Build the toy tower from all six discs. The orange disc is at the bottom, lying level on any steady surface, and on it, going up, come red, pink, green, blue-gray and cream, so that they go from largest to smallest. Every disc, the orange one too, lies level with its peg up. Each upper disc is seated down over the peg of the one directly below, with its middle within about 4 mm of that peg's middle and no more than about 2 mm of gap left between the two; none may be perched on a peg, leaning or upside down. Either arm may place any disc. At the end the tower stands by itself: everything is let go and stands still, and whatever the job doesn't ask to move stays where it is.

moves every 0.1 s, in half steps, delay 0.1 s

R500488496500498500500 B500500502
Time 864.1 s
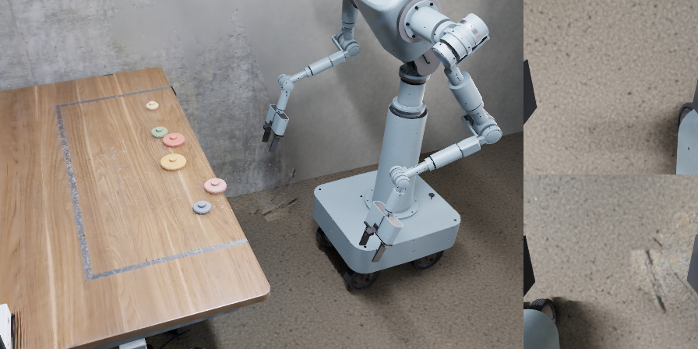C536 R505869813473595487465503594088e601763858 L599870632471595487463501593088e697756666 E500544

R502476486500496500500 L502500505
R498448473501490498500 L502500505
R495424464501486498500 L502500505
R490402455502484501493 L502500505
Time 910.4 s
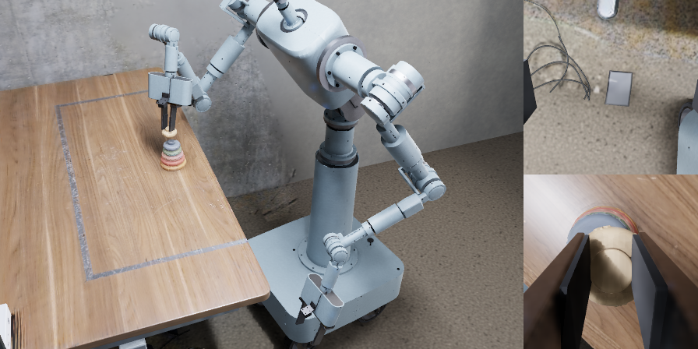C536 R418751658489596474408500539021e441754715 L536870539473595483450501587088e628756587 E500544

R505518496
R503506499
hold
hold
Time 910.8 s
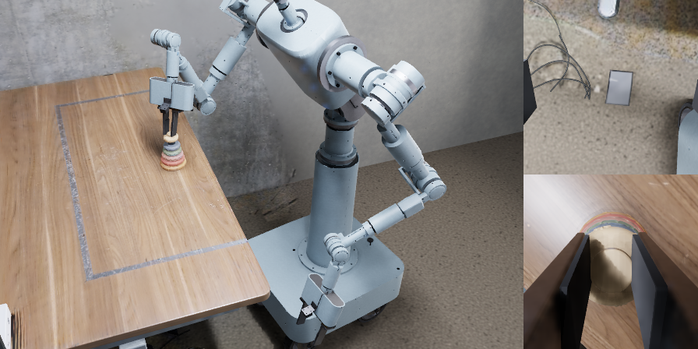C536 R419754657490596475407500538021e445756713 L537870539473595483450501587088e628756587 E500544

R499504502
R499510502
R499514502
R501514503
R502512501e524508495
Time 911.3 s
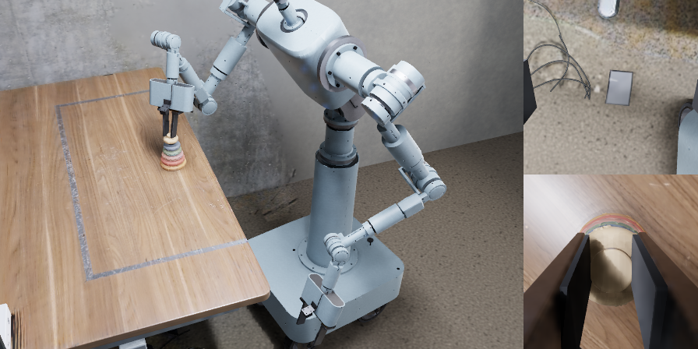C536 R419756656490596474407500538021e446756714 L537870539473595483450501587088e628756587 E500544

R500512500e524508491
R503508499500500500517
R502504501500500500517
R500500500500500500507
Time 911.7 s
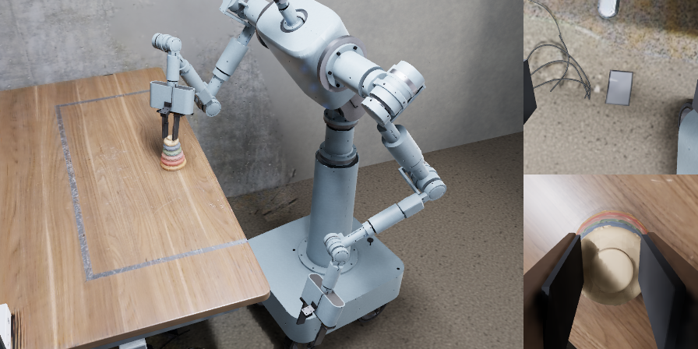C536 R419758657490596474407500538034e449758713 L537870539473595483450501587088e628756587 E500544

hold
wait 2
R500490500
R500480500
R488468516500500500507
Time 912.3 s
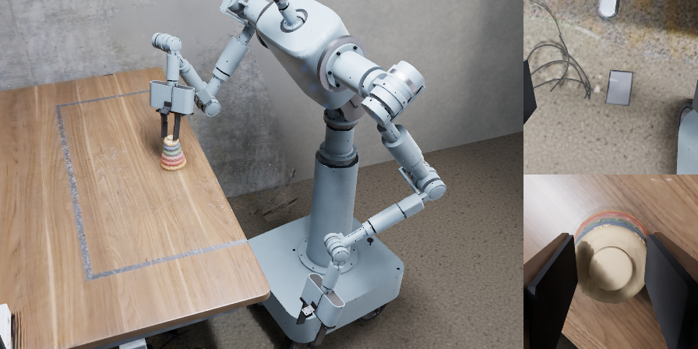C536 R419757657490596475407500537038e448757713 L537870539473595483450501587088e628756587 E500544

R478460533500500500507
R460472560500502500517e470490515
R448490579499500502516e475498541
R454498577500502500516
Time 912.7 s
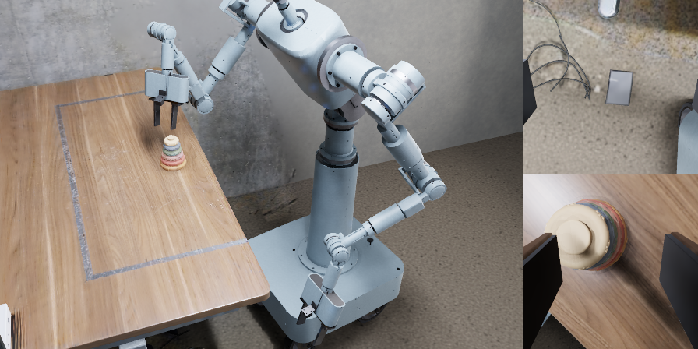C536 R415751663490596474407500537055e443754712 L537870539473595483450501587088e628756588 E500544

R459500569500502500511
R472500546500500500506
R483500529
R493500512
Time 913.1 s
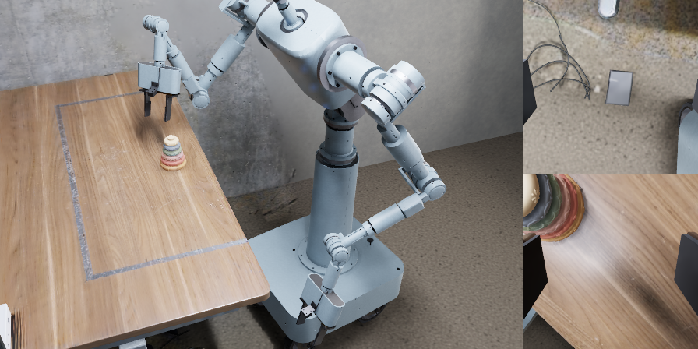C536 R406750678489596474407500538073e439754723 L537870539473595483450501587088e628756587 E500544

R498500503
hold
hold
hold
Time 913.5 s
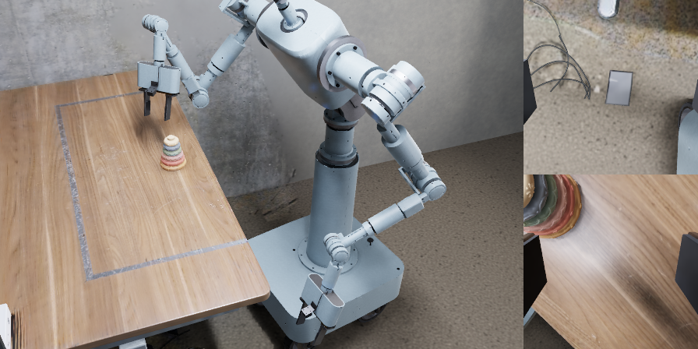C536 R405750679489596474407500538074e439754723 L536870539473595483450501587088e628756587 E500544

hold
hold
hold
hold
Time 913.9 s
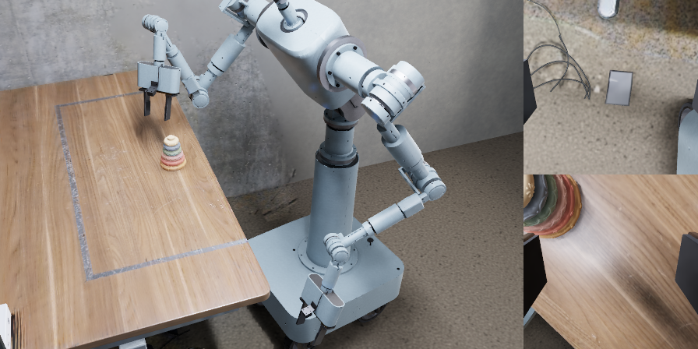C536 R405750679490596474407500538074e439754723 L536870539473595483450501587088e628756587 E500544

hold
hold
hold
hold
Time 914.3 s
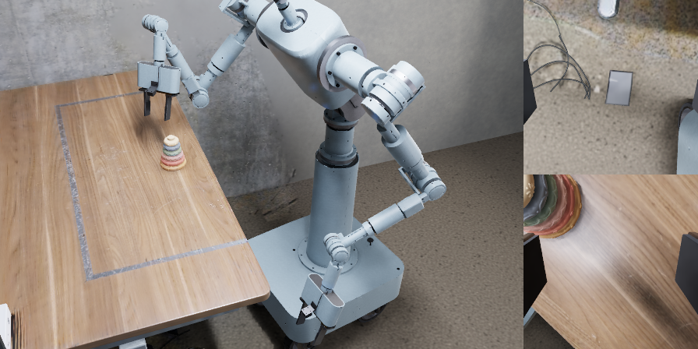C536 R405750679490596474407500538074e439754723 L536870539473595483450501587088e628756587 E500544

hold
hold
hold
hold
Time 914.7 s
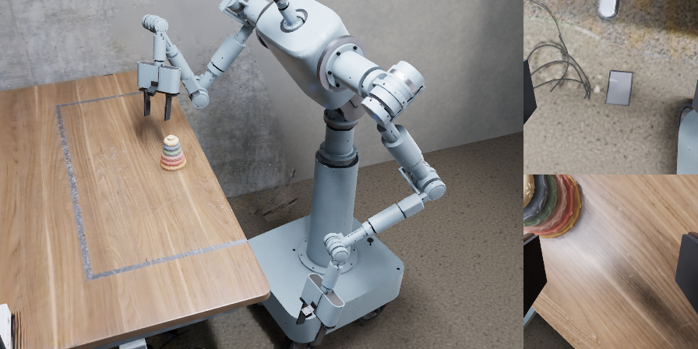C536 R405750679490596474407500538074e439754723 L536870539473595483450501587088e628756587 E500544

done
